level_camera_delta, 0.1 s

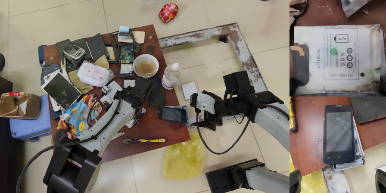R 197 671 164, -60 80 5, 13 4 99, 84. L -103 748 229, -40 85 34, 68 2 74, 90. Camera 768, 1 95 32, 100 -1 0

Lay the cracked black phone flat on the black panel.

R500500500500500500501 L502499502500501500485
